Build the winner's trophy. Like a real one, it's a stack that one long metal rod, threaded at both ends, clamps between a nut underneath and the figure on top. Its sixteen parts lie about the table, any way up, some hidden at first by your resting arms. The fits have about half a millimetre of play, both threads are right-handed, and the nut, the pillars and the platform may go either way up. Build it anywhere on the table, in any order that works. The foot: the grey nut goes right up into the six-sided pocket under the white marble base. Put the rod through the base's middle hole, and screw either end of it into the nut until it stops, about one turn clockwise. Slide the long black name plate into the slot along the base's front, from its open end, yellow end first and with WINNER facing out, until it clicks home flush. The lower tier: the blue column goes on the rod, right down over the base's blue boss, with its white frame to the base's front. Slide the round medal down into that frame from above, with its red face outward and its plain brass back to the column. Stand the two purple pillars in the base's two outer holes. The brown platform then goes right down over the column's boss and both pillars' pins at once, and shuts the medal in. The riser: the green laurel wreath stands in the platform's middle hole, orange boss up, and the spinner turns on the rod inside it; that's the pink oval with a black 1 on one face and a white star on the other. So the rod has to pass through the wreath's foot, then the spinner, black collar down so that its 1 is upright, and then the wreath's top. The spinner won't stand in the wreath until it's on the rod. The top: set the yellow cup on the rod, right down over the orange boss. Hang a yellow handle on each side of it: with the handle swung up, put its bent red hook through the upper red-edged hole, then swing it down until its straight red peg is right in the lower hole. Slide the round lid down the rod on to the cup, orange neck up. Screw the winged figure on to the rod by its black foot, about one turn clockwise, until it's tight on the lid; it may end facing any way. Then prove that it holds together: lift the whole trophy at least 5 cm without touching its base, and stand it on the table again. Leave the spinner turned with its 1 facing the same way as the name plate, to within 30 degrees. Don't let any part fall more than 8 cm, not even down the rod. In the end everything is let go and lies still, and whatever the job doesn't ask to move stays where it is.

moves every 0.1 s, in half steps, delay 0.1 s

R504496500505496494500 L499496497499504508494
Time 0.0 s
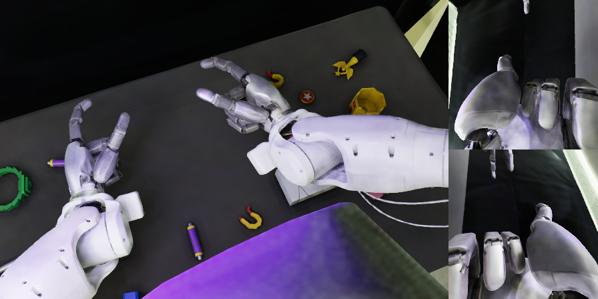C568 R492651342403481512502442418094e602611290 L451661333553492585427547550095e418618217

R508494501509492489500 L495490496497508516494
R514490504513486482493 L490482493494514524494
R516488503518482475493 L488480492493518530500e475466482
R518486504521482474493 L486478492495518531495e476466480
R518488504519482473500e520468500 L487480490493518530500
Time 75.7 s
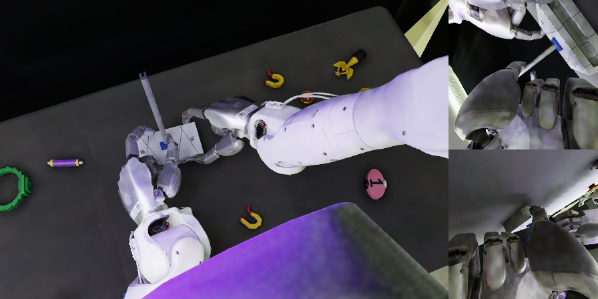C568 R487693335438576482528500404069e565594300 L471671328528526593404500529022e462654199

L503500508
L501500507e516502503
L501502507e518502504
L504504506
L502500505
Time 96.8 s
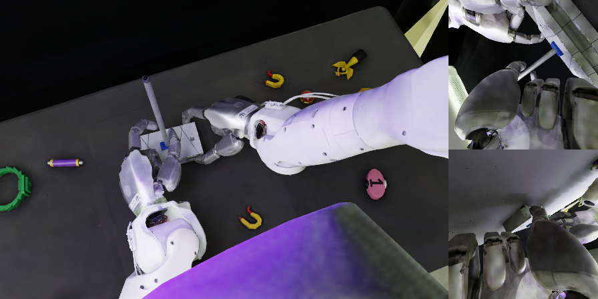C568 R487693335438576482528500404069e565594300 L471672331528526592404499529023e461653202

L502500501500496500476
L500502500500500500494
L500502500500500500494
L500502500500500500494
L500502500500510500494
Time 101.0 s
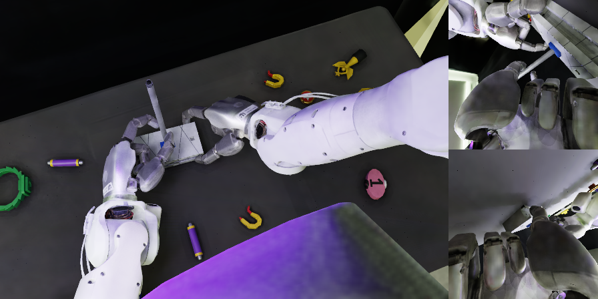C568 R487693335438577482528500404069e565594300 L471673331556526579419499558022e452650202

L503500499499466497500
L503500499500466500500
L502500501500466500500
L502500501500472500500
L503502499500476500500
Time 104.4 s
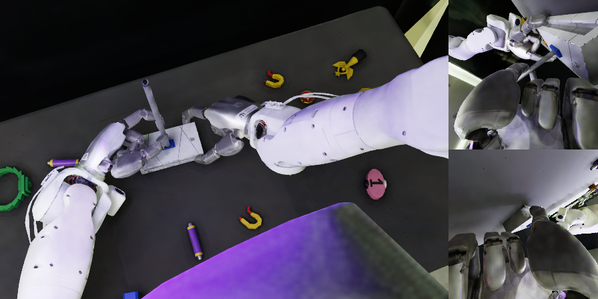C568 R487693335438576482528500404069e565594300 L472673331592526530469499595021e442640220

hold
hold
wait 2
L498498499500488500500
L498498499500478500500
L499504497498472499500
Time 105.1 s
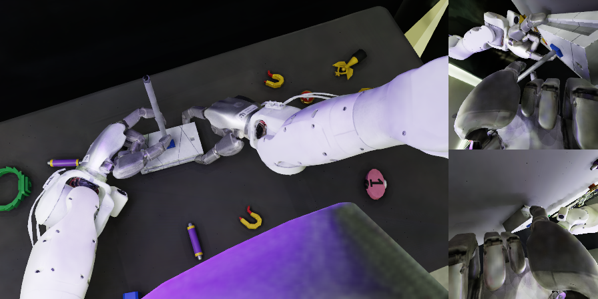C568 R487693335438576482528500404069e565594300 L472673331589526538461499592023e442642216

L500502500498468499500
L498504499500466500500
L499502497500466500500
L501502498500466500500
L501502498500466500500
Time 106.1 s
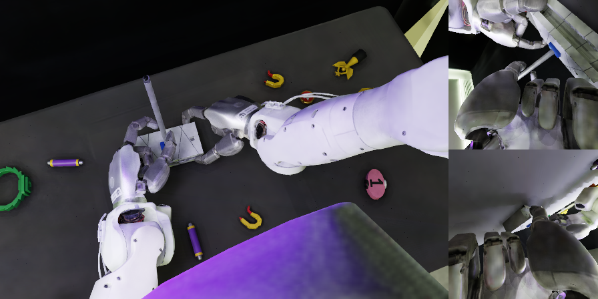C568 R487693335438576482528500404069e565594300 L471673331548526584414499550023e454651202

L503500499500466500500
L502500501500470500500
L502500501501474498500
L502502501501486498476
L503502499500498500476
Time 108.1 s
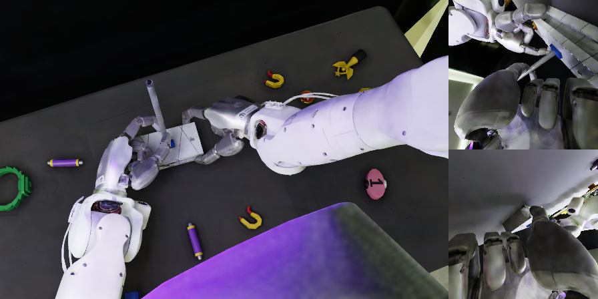C568 R487693335438576482528500404069e565594300 L472673331578526557441499581008e445646208

L497502501500534500494
L499500502500534500494
L499500502499528502494
L499502502499524502494
L500502500500514500494
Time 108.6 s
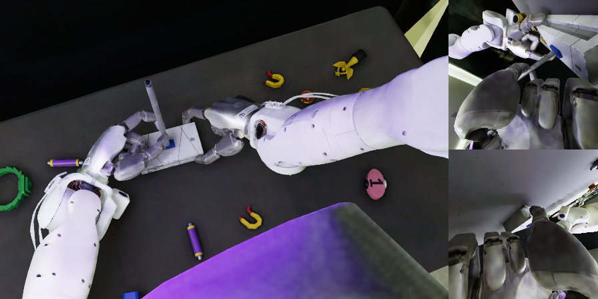C568 R487693335438576482528500404069e565594300 L472673331591525532467499594008e442641218

hold
hold
hold
R500500500500500500520 L500502500499500502519
R500500500500500500520 L500500500499500502519
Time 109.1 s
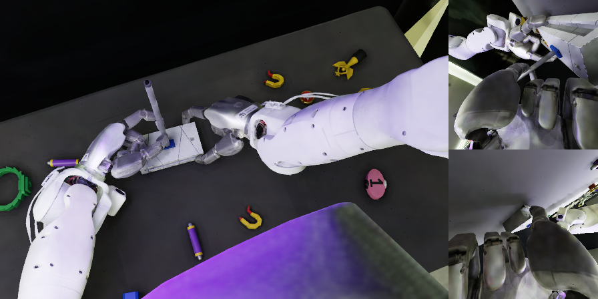C568 R487693335438577482528500404069e565594300 L472673331592526531469499595009e442639220

R500500500500500500518 L500500500500500500513
hold
hold
hold
hold
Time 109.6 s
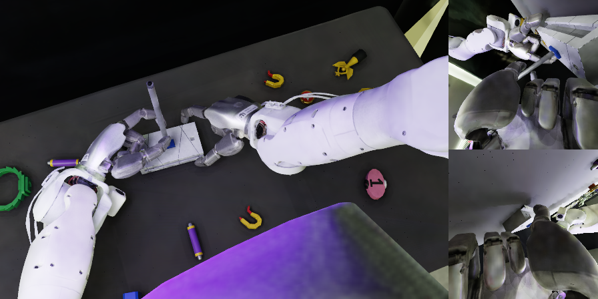C568 R487692334438577482527500404084e567591301 L472672331592526530469500595021e439639218

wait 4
R513480500498504499500 L485486495497500501500
R525458498496506500500 L472472489
R520444485487514500500 L454466479494504508500
R511440466476522500500 L446462469490508513500
R502456468479518502500 L457474474492506514500
R497476479487512500500 L477494483492506512500
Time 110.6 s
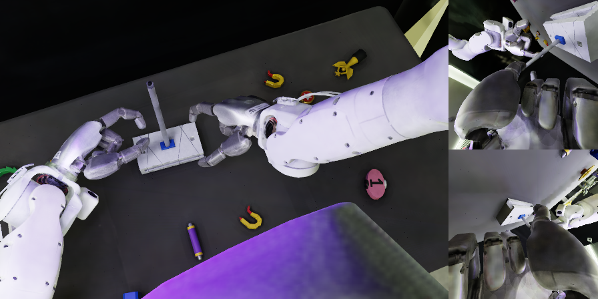C568 R490680329435574480515487402084e572582301 L462665326591534525472502596021e433636214

R497484479487510499500 L486500487491506511500
R497484479487510500500 L483498488493506510500
R499488484491508500500 L487498490494504508500
R497486483491508500500 L490500489494504508500
R496484480489510499500 L488500488493506510500
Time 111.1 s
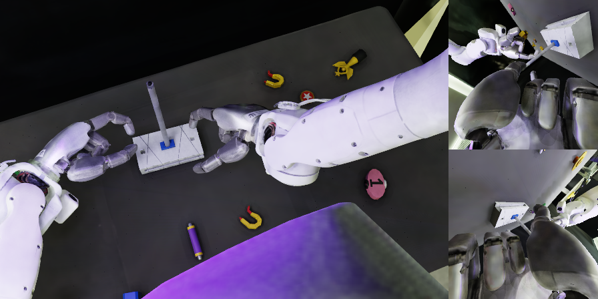C568 R489677324434572478507477403084e574578301 L459664323588543518477507597022e428633212

R496484480487512499500 L486500487493506510500
R496482480487512500500 L486500487493504510500
R497486483491508500500 L490502489494504508500
R497488483491508500500 L493500492496504505500
R496484480488510501500 L495500496496502505500
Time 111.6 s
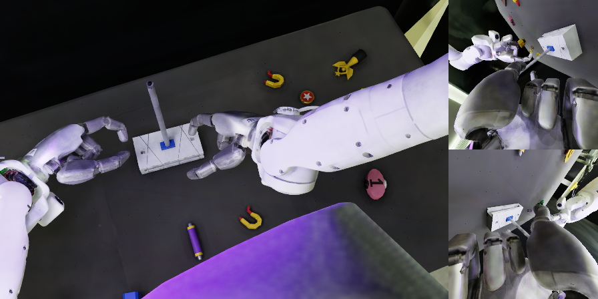C568 R488672318432569477497466406084e576575301 L456664320586550511481511597022e425630211

R496482480488510501500 L495500496
R496484480489510499500 L494502495498502505500
R497488483491508500500 L495502496
R497486483489510499500
R496484480487512499500
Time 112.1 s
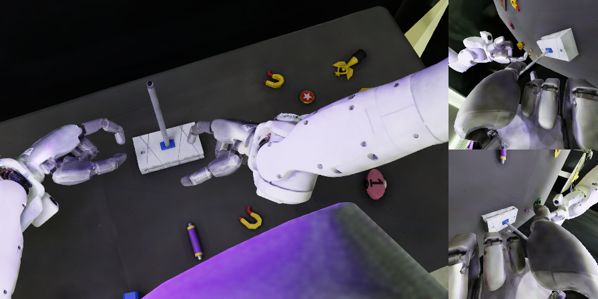C568 R487669313430567476490457410084e578574301 L455664319584553510481512598022e424630211

R494484480488510501500
R497484479488510501500
R499486484491508500500
R496486485491508500500
R496486480489510499500
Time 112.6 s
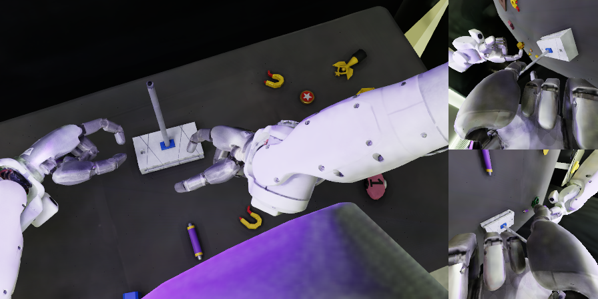C568 R486665307427564475482447417084e579572300 L455664319584553510481512598022e424630211

R497484479487512499500
R497482479487512499500
R496486485491508500500
R496488485491508500500
R496486480489510499500
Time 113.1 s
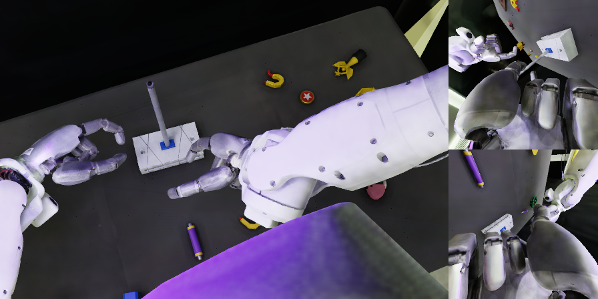C568 R485661303425562476475440424084e580571300 L455664319584553510481512598022e424630211

R495484478488512501500e493482497
R497482479487512500500e491480496
R497486483491506500500
R497488483491508500496
R496486480489510499500
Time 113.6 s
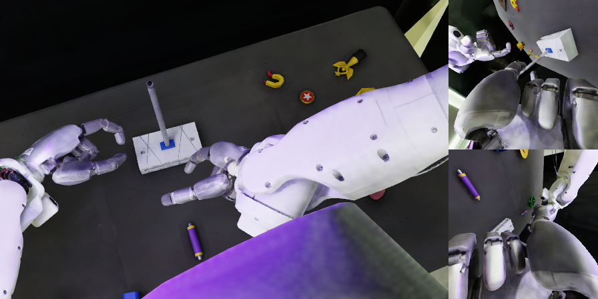C568 R484657297423559476469432433084e579568299 L455664319584553510481512598022e424630211

R495484478487510499500e491484496
R497484479487512499500e489480495
R496486485491508500500
R497486483491508500500
R497486479489510499500
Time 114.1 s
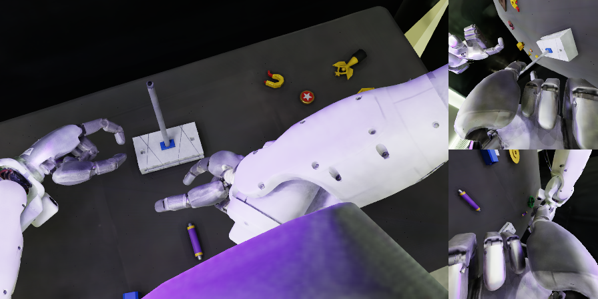C568 R483653292421557477463426444082e579566299 L455664319584553510481512598022e424630211

R495486478488510501500e491484496
R495484478487510500500e489478495
R497486483491508500500
R497488483491510500500
R497488479487512499500
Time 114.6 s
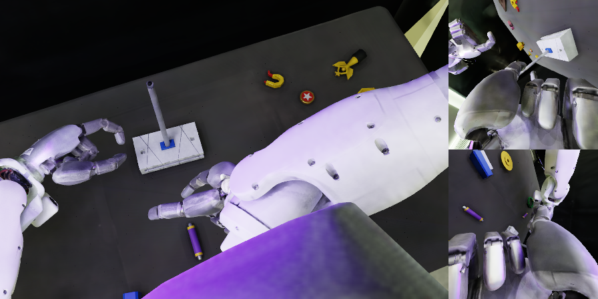C568 R482649287419554479458421456082e578564298 L455664319584553510481512598022e424630211

R496488476485512500500e489486495
R496488480487510500500e487480494
R492494479483512499500
R492502474476516496500
R495504482482512496500
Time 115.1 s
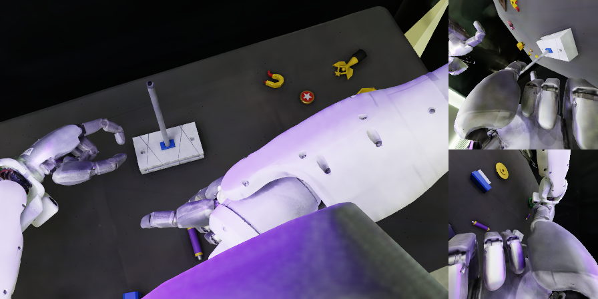C568 R480648281417552480453415475082e576564298 L455664319584553510481512598022e424630211

R495512487484512497500e481492498
R494518484477516496500e475492497
R494512489482510496500
R494516489482510496500 Le495492502
R492520483477516496500 Le495492502
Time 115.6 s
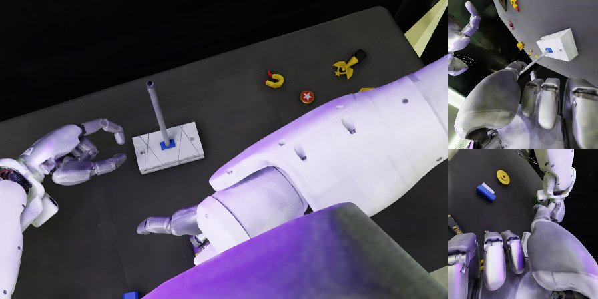C568 R479652277416552481448415498082e572565299 L455665319584553510481512598022e424629211

R495516487481512498500e477490496
R495516487480512495500e473478492
R492518488478514495500
R495516487481510498500
R495516487481512498496e483500499
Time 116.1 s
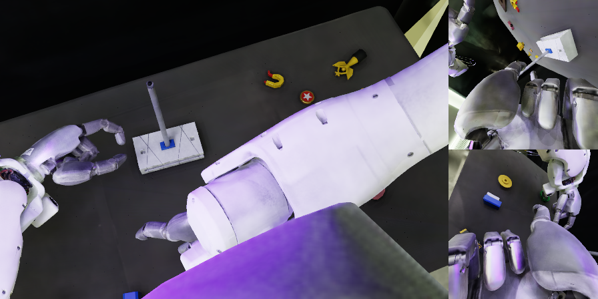C568 R477656274416551481446418518082e568567299 L455665319584553510481512598022e423629211

R493520486476516496500e477500498
R494516489482510496500
R495516487482510496500
R492520483477516496500
R495516487482512496500e485506500
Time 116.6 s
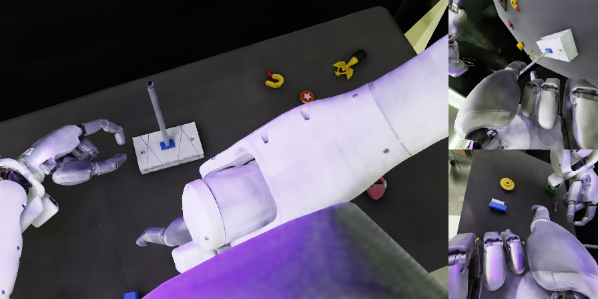C568 R476661270415550482447426542078e565570299 L455665319584553510481512598022e423629211

R494516489482512496500e483502499
R491518485476514496500
R495516487479510497500
R495516487481512498500
R494520484477516496500
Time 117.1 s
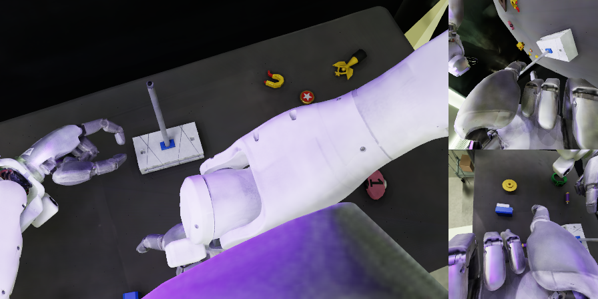C568 R474665267415550482450437559078e563575300 L455665319584553510481512598022e423629211

R494516489482512496500
R494516489480512495500e491516500
R494520484476514496500e491522500
R495516487481510498500
R495516487481512498500
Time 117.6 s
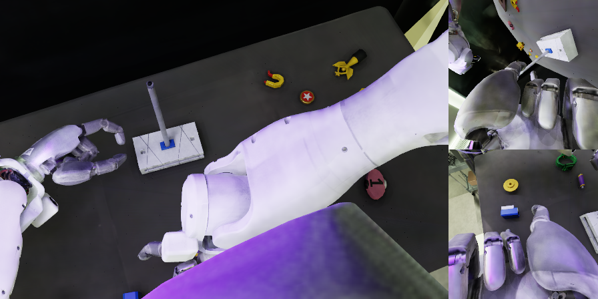C568 R473670263415549483456451575078e562581300 L455665319584553510481512598022e423629211

R494518484477514496500
R495516487482512496500
R494514489482512496500
R492516488482512496500
R495516487482510496500
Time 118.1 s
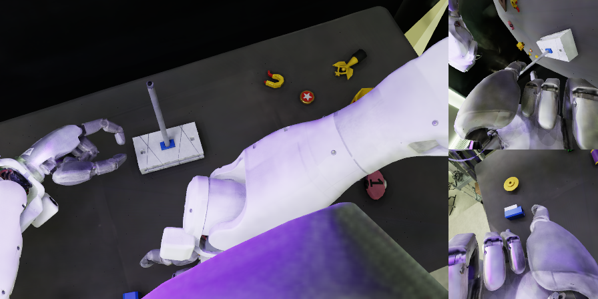C568 R472674260415550484465467588078e562588300 L455665319584553510481512598022e423629211

R497510492487506499500
R496508494489506499500
R495510491487508499500
R496510489486510498500
R497508492488508497500e510528498
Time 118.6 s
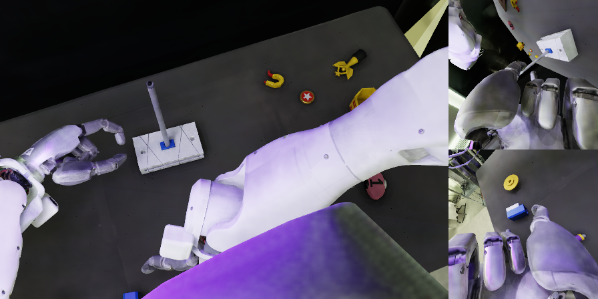C568 R471677258414549484471480594078e562594300 L455665319584553510481512598022e423629211

R496508494490506498500e510528498
R499506497494504499500
R500506496494504499500
R498506495492504499500
R498506495492504499500
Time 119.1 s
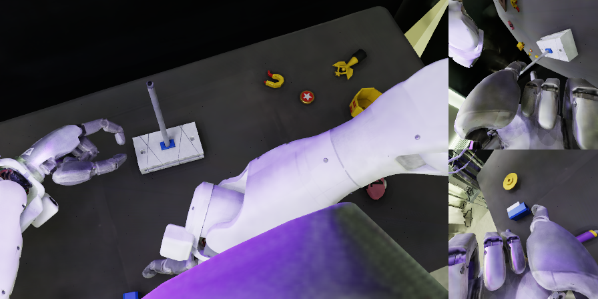C568 R470679257414549485475486596078e563598299 L455665319584553510481512598022e423629211

R498506495494504499500
R498506495494504499500
R497504497494504499500
R497504497494504499500
R496504494494504499500e508520497
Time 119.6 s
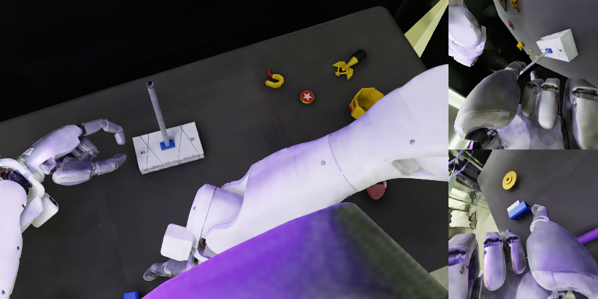C568 R470680256414549485478492597078e564601299 L455665319584553510481512598022e423629211

R496504494492504499500e511522496
R501506498
R501504498496504498500
R499504497496504498500
R497504497494504499500
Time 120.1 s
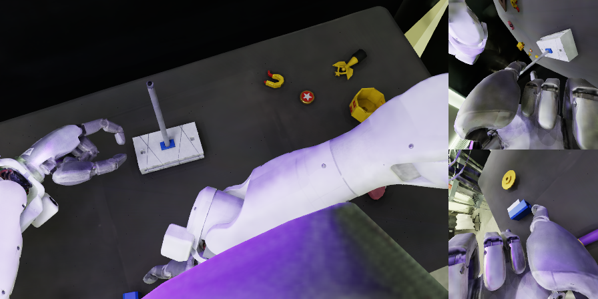C568 R469681254414550485482498598078e565604298 L455665319584553510481512598022e423629211

R497504497494504499500
R499502497
hold
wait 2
R492506499
R486512498
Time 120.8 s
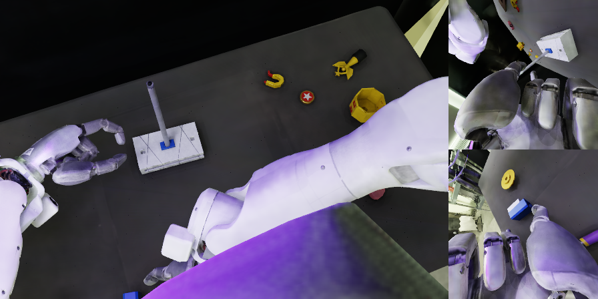C568 R468683254414550486483500599078e564606298 L455665319584553510481512598022e423629211

R490510498
R492508499
R489510499
R488510497
R493506497e502516495
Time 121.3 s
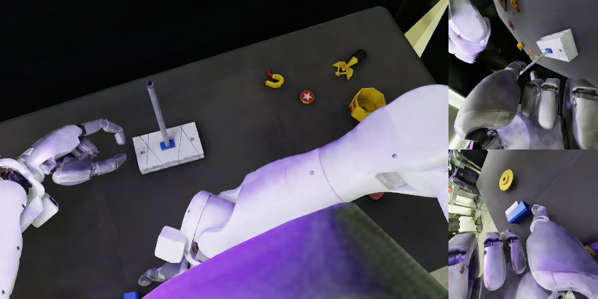C568 R465685254414550486483500599078e561608297 L455665319584553510481512598022e423629211

R495504498e504516495
R496508500
R494508499
R492506499
R495506498
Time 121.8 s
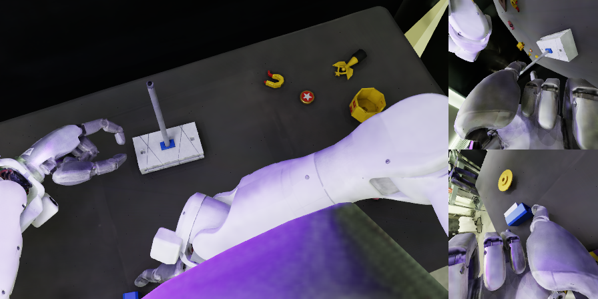C568 R464687254414549486483500599078e560610295 L455665319584553510481512598022e423629211

R495504498
R495504498
R495504498
R495504498
R495504498
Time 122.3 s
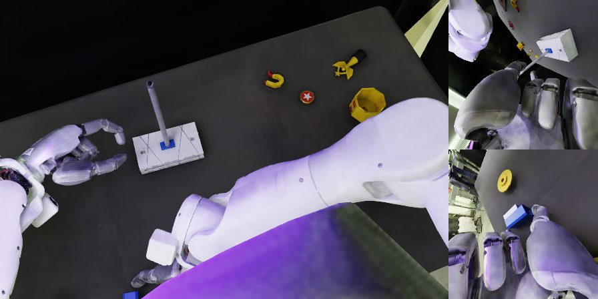C568 R462688253414549486483500599078e559612295 L455665319584553510481512598022e423629211

R495504498
R495502498e502512495
R496502498e504512495
R497506501
R496504500
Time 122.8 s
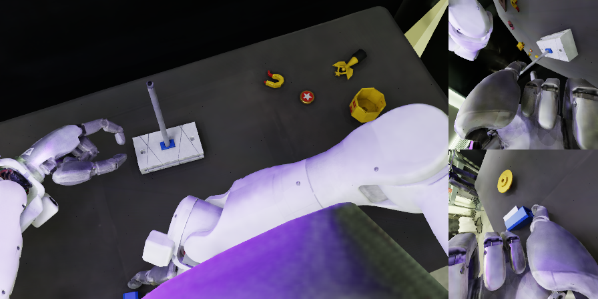C568 R461689253414549486483500599078e558613294 L455665319584553510481512598022e423629211

R495502498
R496502498
R499502497497500501460
R501500498499500502460
R500500500500500500460
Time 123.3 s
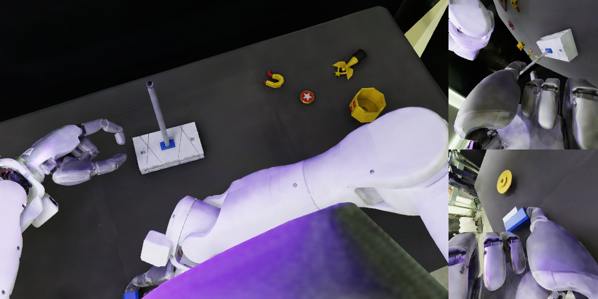C568 R460689253414549485483500599055e557614293 L455665319584553510481512598022e423629211

R500500500501500498460
R500500500500500500460
hold
hold
hold
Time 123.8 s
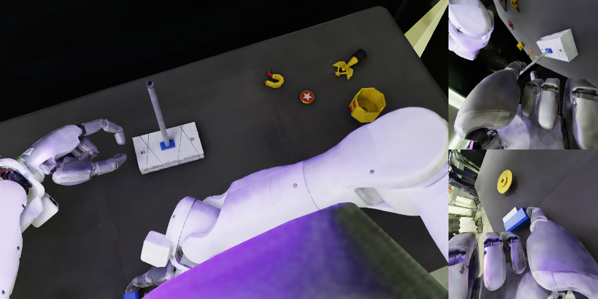C568 R460689253414549485483500599055e558614293 L455665319584553510481512598022e423629211

hold
R499488502503504499490 L498496495495500498506
R498476504504508500490 L498494490490498498506
R499472506506510501490 L496492489490496498500
R500482504504506500490 L497496492492498499500
R496482514508516501490 L495488482482496496506
